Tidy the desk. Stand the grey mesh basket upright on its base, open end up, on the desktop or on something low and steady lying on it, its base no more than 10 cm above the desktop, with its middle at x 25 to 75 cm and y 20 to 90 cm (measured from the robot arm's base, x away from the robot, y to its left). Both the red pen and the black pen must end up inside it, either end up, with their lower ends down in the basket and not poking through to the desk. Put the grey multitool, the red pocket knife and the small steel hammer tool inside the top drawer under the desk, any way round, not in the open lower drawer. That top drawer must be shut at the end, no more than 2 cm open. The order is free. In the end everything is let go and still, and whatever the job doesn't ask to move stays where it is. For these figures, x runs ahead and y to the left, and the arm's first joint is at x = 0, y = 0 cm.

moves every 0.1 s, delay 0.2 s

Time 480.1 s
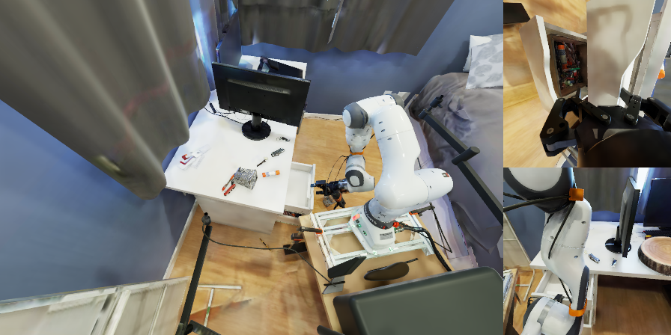C556 R597790399423561521441421515089e620636408

R533509490497497489500
R532509490497497489500
R532509490497497489500
R530509490497497490500
R527509491497497491500
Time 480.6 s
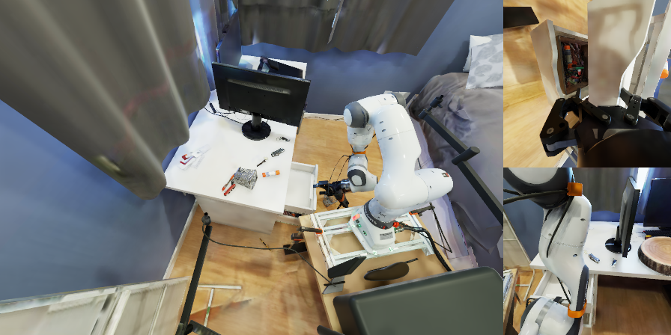C556 R601790398426565520437424516089e620634408

R524509491497497491500
R523509492497497492500
R522510492497497492500
R522510492497497492500
R521510492497497492500
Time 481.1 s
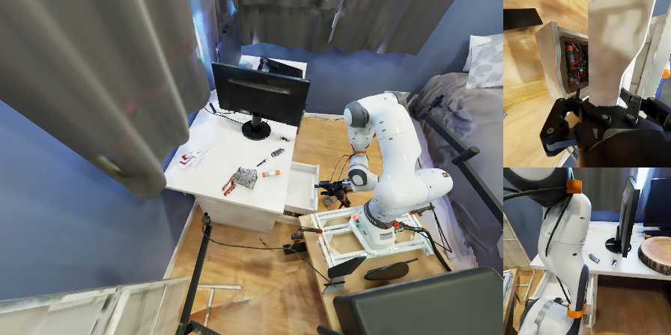C556 R602790398427565520436424516089e619632407

R521510492497497492500
R521510492497497492500
R520495492497497490500
R518480493496498488500
R515466493496498487500
R510452495496498487500
R499437501499495489500
R489428506501491491500
R481420510504485492500
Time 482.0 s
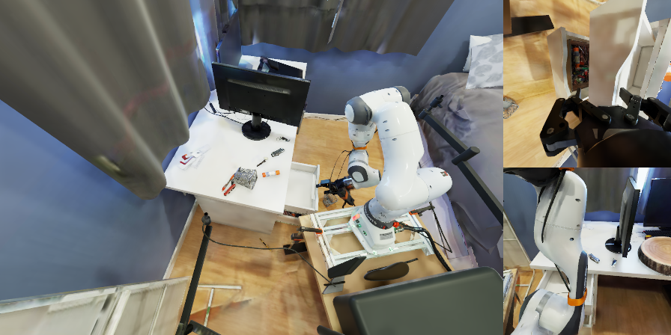C556 R606784397435574515427433514089e616621401

R477416511505479493500
R476414512507477493500
R476414513507476494500
R477418512508476494500
R478422511508476494500
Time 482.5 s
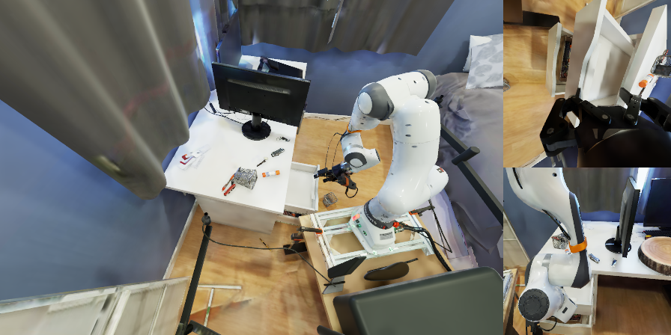C556 R595757406440580503421441487089e614594381

R479434511509476494500
R479444511509476494500
R480461510509476493500
R480474511508476493500
R479485515508476492500
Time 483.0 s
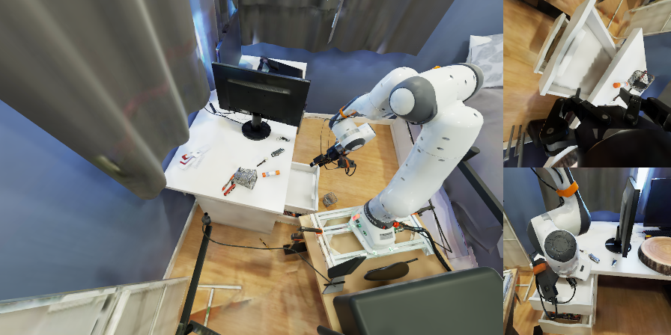C556 R586738412445583494426448458089e619581365

R478493519509475492500
R477497521509475492500
R477501522509475492500
R477504523509475491500
R477505525509475491500
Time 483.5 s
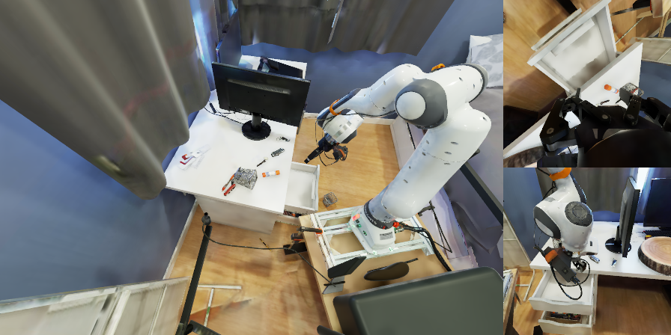C556 R576733417454588487441459430089e617580361

R477506526509475491500
R476505526509475491500
R476505527509475492500
R476505527509475492500
R475505527509475492500
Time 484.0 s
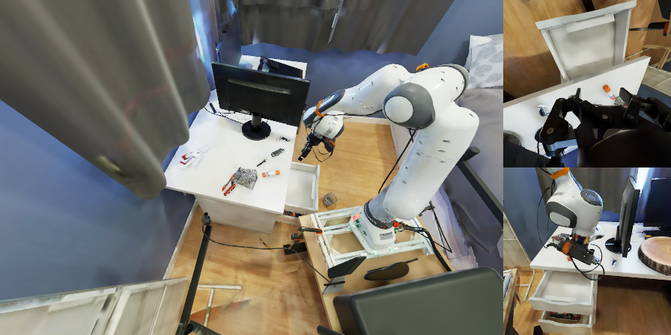C556 R567733424466593483465471411089e611583364

R475505527509475492500
R475506527509474492500
R475507528509474493500
R476509528509473493492
R477510529509472493492
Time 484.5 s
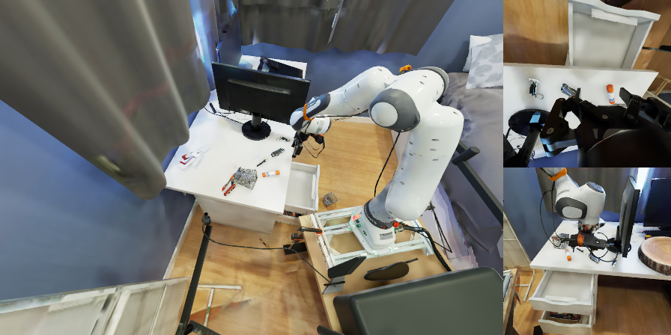C556 R557734432479597485493483402089e603588367

R477511529509472493486e479521513
R477512530509472492493e479522513
R477512528509474493486
R479511526508476494493
R482510523507479495494
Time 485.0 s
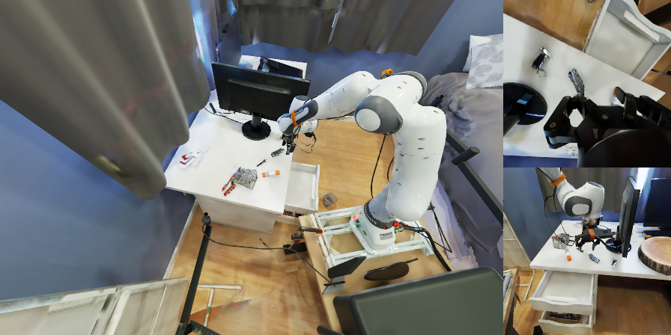C556 R547738440491599491524493403072e596594370

R488507518505485496500
R490505517504488497492
R492503516504489497492
R492502515504489497494
R492501514504489497500
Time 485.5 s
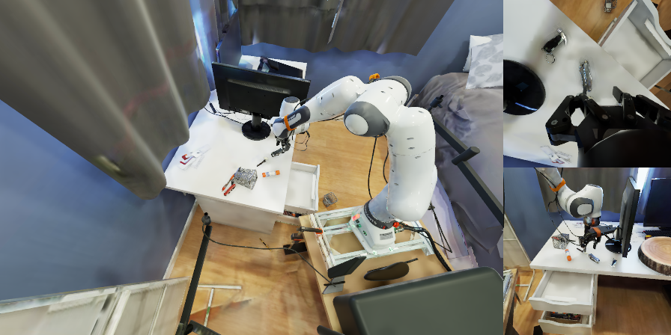C556 R542741444496600495540497409058e592599372

R492502513504489497500
R493502513504489497500
R494502513504490497500
R496500511503493498500
R498499510503495498500
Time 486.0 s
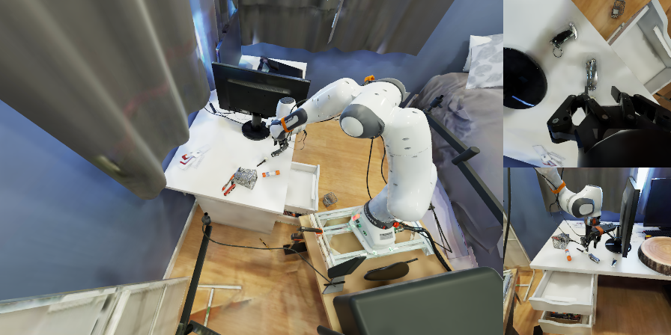C556 R539742447498600497549499413058e590601373

R500498509502496498500
R501498508502496498500
R501498508502496498500
R501498508502497498500
R501498506502498499500
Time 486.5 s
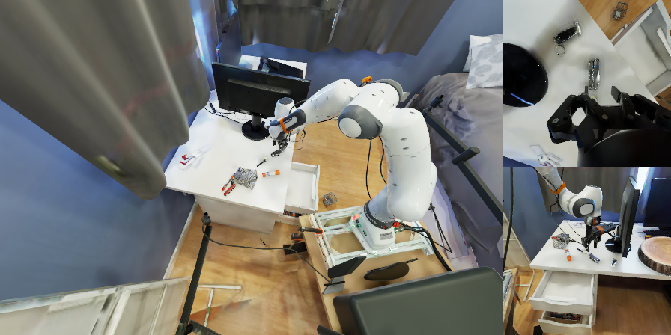C556 R538743448499600498551499414058e589602373

R501499504
R501499502
hold
hold
hold
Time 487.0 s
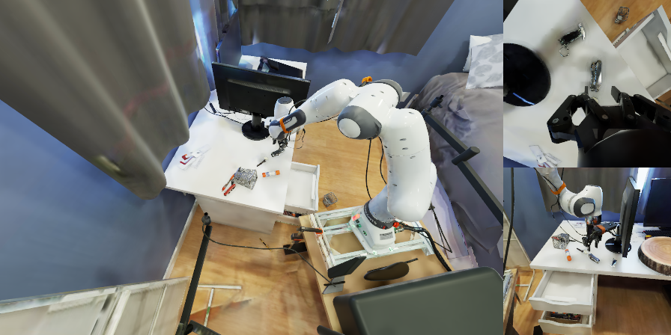C556 R539742449500600500553500415058e588603373

hold
R499511501
R498522503
R497530505500501500500
R496533506
R494527505
R494523503500502502500
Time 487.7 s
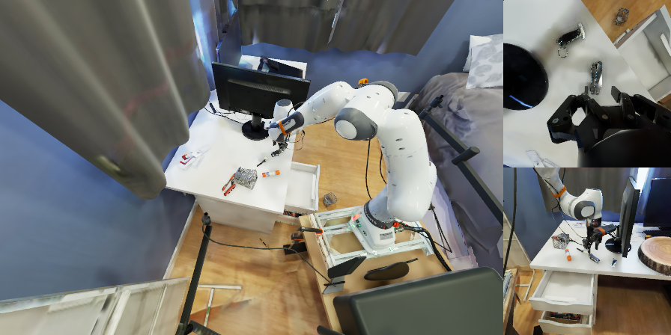C556 R540748450502600500553499415058e586606374

R494518502499503503500
R494515500499503503500
R493510500499503503500
R493509499499503504500
R493509499499503504500
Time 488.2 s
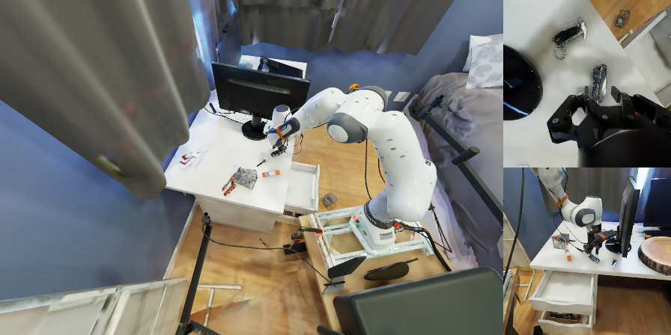C556 R540756451504600501554499416058e584611376

R494510498499503504500
R495511498499503504500
R495510499499503504500
R495507499498504504500
R494504499498504504500
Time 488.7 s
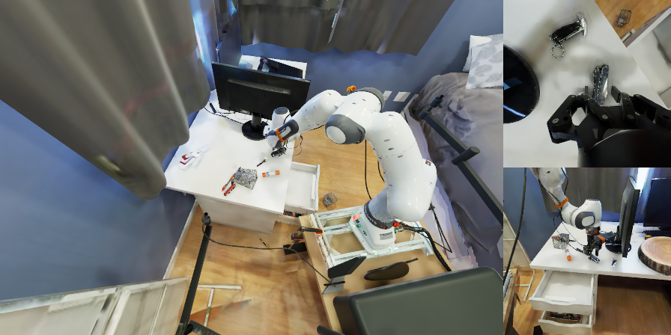C556 R540759450504600501554499416058e583613377

R494502499498503504500
R494501499499503504500
R494501499499503504460
R495501499499502503460
R497501499499501502460
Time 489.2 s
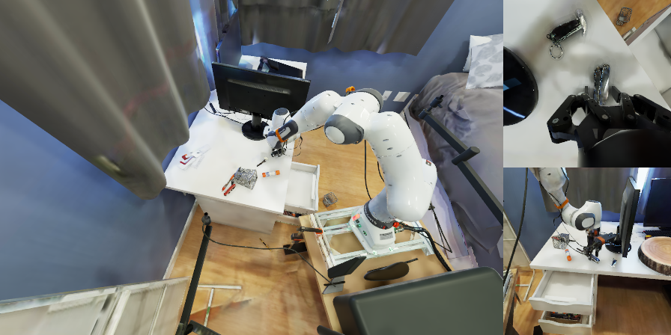C556 R539760450502600501553499415056e583614378

R499500500499500501464
R499500500500500501474
R500500500500500500479
R500500500500500500479
R500500500500500500479
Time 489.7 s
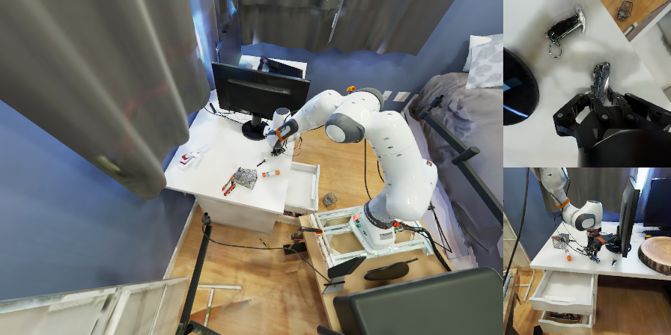C556 R538760450500600500551500414032e584613378

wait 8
R500483499
R501466498
R506449490500503500490
R513436481500507499490
R525431464499512498490
R533430450498517498490
R530448454498514498490
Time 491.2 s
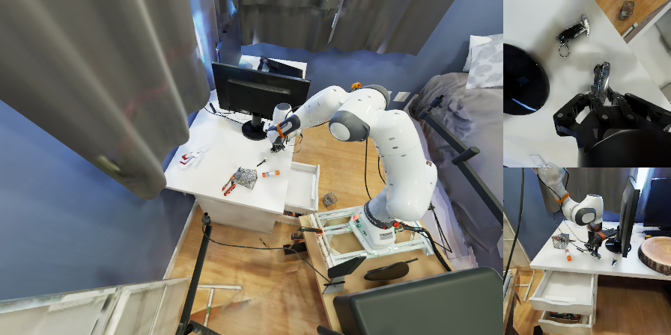C556 R538748451498600502548502412032e586607375

R533460451498515498490
R535469450498516498490
R535475453498517498490
R535479451499518498490
R535482450500519499490
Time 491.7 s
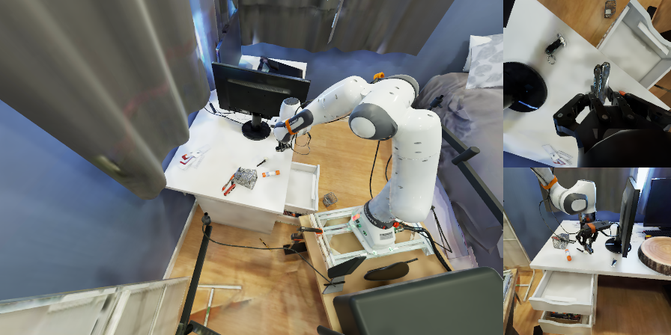C556 R545735438499600500532500405032e593593364

R535485450501519499490
R536490449501519499490
R536494448501519499490
R533496452501517499490
R532503454500517500490e525483486
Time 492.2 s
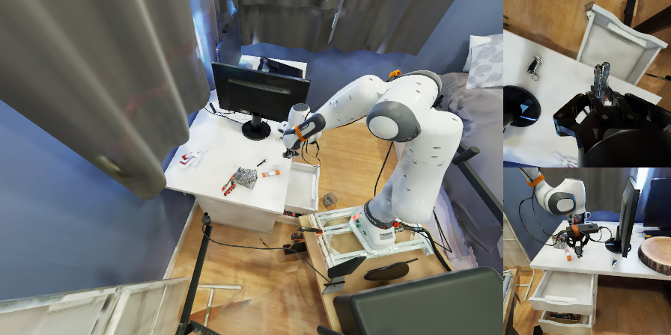C556 R555734423500600499511499401032e599586357

R530510456500516500490e519488491
R527512461500515500490
R524519464500514500490
R521524467500514501490
R519530470500513501490
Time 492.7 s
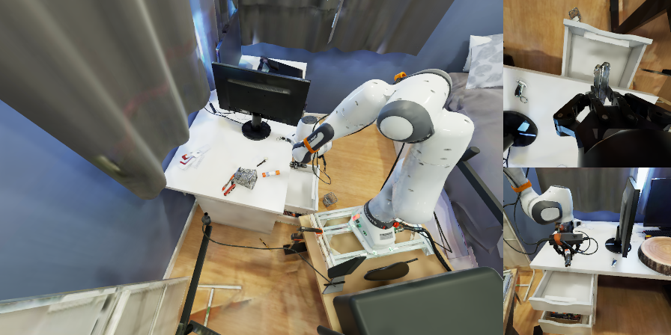C556 R563740410501600499493500400032e600584355

R518537475501511500490
R517542479501509499490
R515544483500507499490
R512546489500505499490
R509548494500503500490
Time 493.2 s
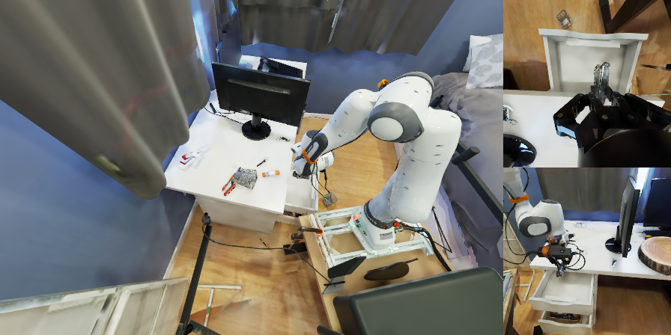C556 R569755400500600500479500402032e595591362

R504549499
R501551501
R500552503
R499552502
R498538502
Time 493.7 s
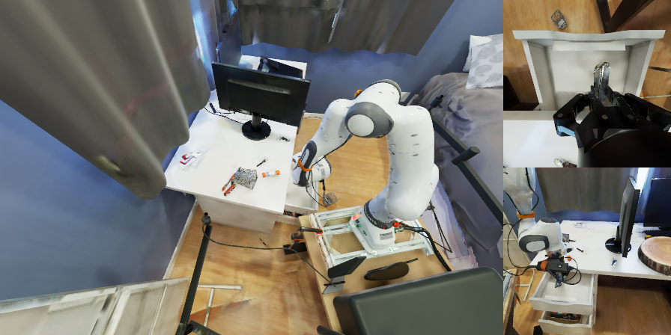C556 R571771398500600500477500403032e589603373

R497534502
R496529502
R496526502
R497524502
R498518502
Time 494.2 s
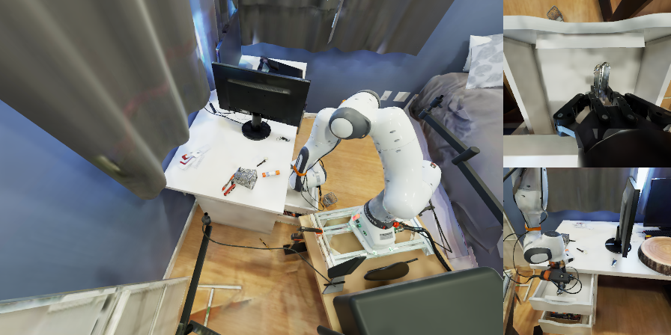C556 R571785399501600500476500403032e585616382

R498514501
R498511501
R498510501
R498509501
R498509501
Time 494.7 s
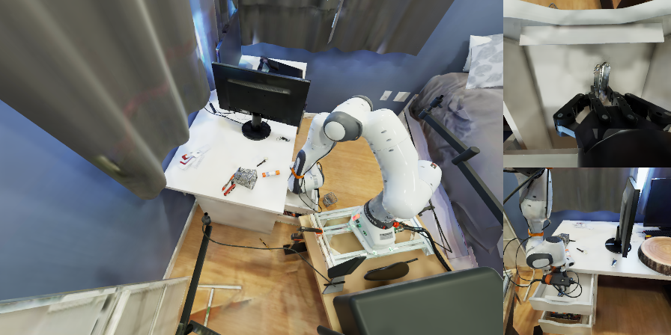C556 R571791399501600500475500403032e584623385

R498509500
R499507500
R499504500
hold
hold
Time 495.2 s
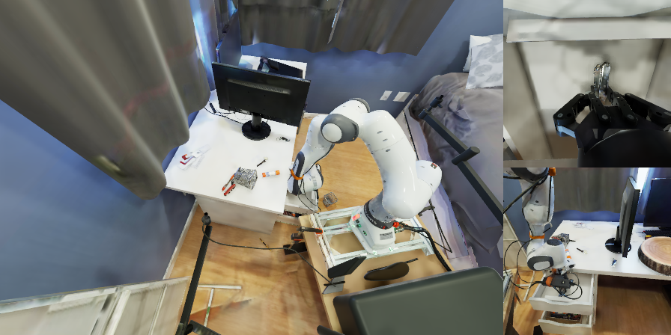C556 R571795399501600500475500403032e583626386

R498498500
R499498500
R500498499
R501498499
R501498498
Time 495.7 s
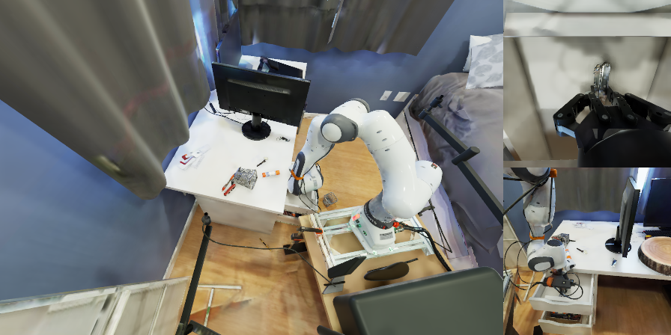C556 R570795399500600500477500403032e584627387

R501498498
R501498498
R501498498
R501498498
R501498499
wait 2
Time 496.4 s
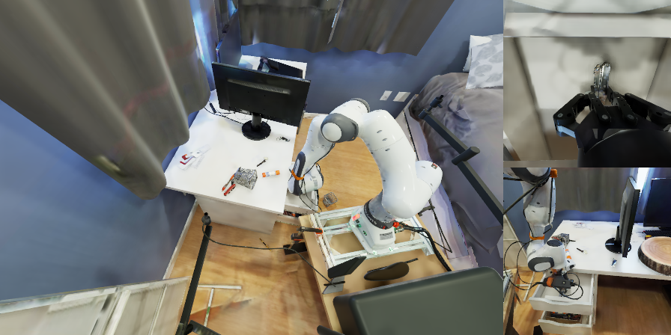C556 R570795399500600500477500403032e584627387

hold
hold
hold
hold
hold
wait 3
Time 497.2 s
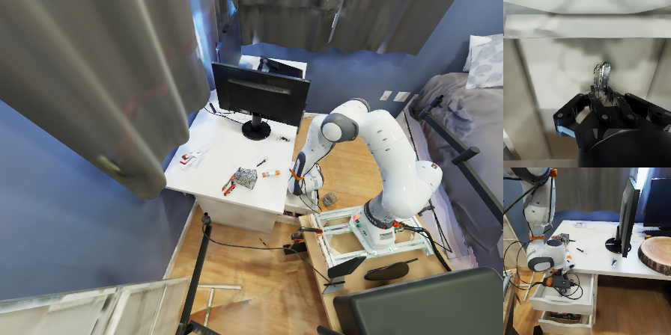C556 R570794399500600500477500403032e584627387

hold
hold
R500501500500500500514
R500501500500500500514
R500501500500500500514
R500501500500500500507
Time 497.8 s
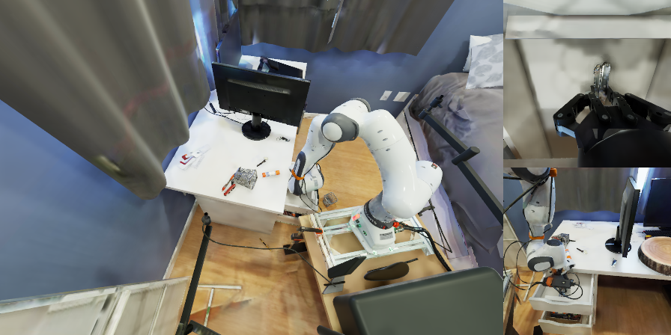C556 R570794399500600500477500403038e584626387

hold
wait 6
R500478500
R500455500
R500433499
R501418498
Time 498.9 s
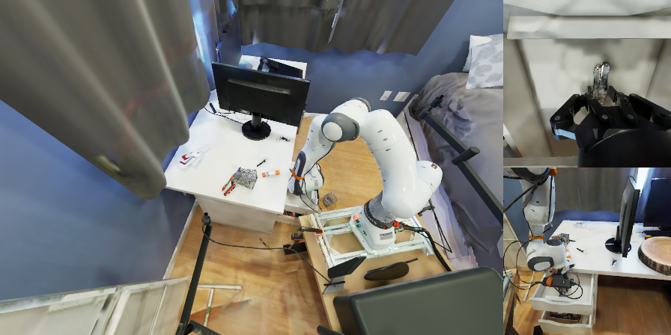C556 R570792399499600501477501403046e585621384

R502414498499502499500
R503416498499504499500
R501432504501509500500
R498447510503514502500
R496466518505519503506
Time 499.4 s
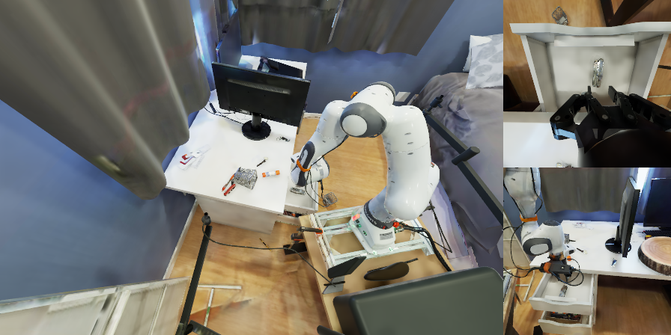C556 R569764402499600503473502404046e590600371

R495481525506522503506
R493490531506524503508
R490493535507525504500
R486494539509526504505
R485495541510526504500
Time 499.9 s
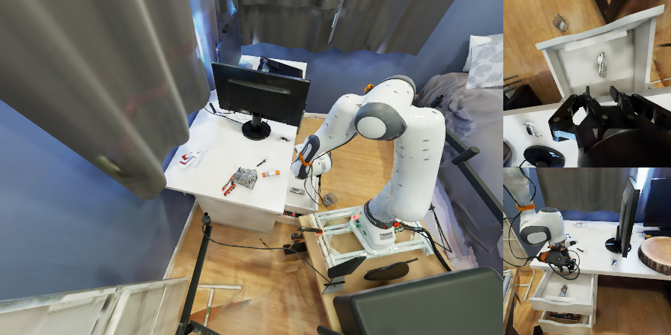C556 R568756411497599511447508415055e591593363

R485497542510526504506
R484500543510526503500
R485502544510526503506
R485502545511525503500e468524489
R485503544510525503506
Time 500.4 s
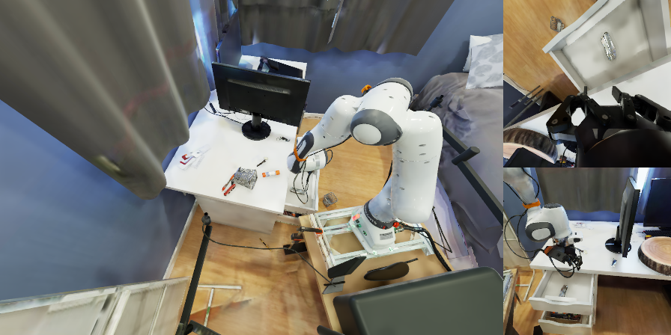C556 R565752423498598521424512436061e587595360

R486502545510525503500
R486502545510526503506
R485502544510526503500
R484503544510525503505
R484503544510525502500
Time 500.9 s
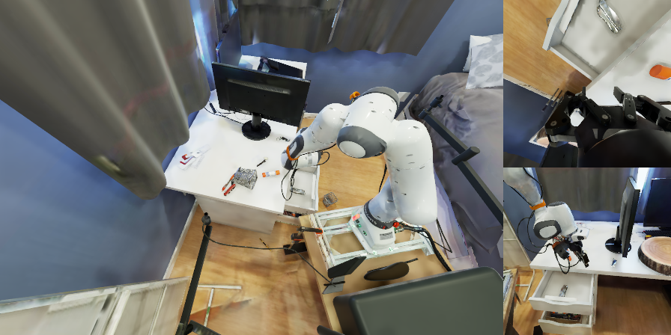C556 R562749436502595532407514466070e578601354

R484503544510525502506
R484502545511524502500
R483502546511524502506
R483502546511524502500
R483502546511524502506
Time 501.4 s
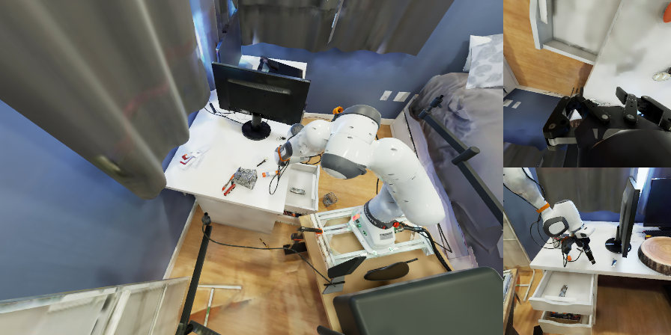C556 R559747449511591540401512500077e567612345

R482502546511524502500e474560487
R483503543510522502506e478558492
R484504539509519501500
R486504534508515500500
R488505525505509499500
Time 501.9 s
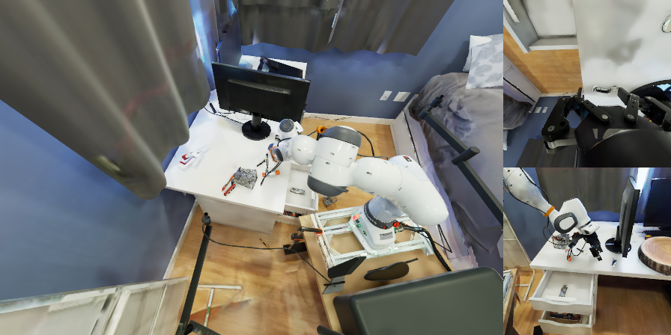C556 R556745463521587545406505534086e560626339

R489506520504507499500
R489506517503506499500
R489505516503506499500
R489504515502505499500
R490505514502505499500
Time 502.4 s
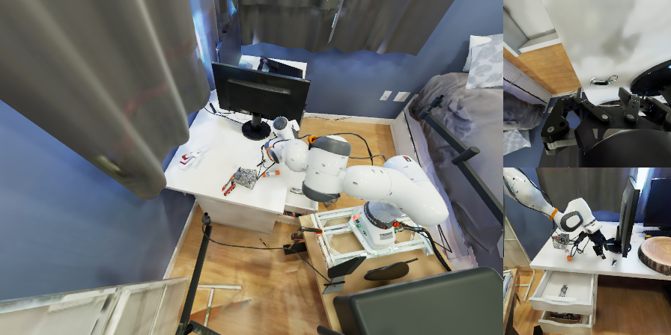C556 R555744469526584547411501547086e557635339

R490505513502504499500
R490506513501504499500
R491507510
R492507508
R492508506
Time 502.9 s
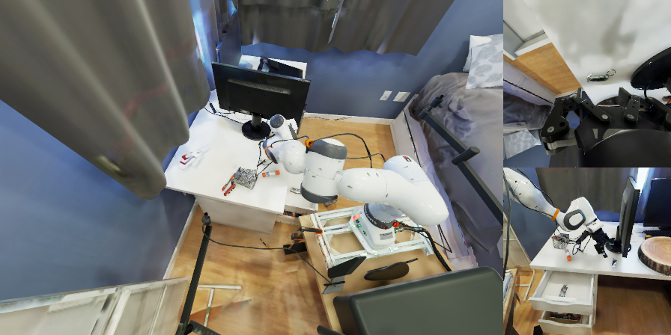C556 R553743473529583548416498554086e556639339

R493508505
R493508504
R493508504
R494507504
R496505504
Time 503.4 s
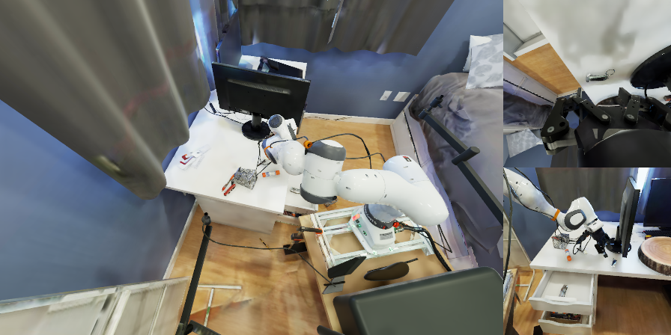C556 R553744473529583547416499554086e556641340

R498503504
R499501502
hold
hold
R500499498
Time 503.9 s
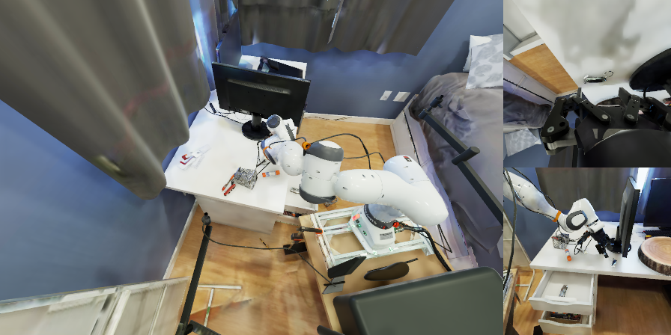C556 R552746475530583547415500553086e556643341

R500499498
R500499498
R500499498
R500499498
R500499498
R500499498
R500499498
R500499498
R500499498
R500499498
R500499498
R500499498
R504508504
R507518510
R510526515
R510530518
R506527520
R503525521503499501500
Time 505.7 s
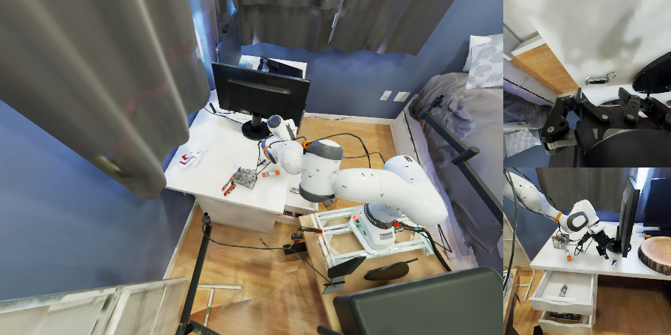C556 R554749475530584545416502554086e556644343

R501523519503498501500
R500522517503498501500
R500519515503499501500
R500517514503499501500
R500517514503499501500
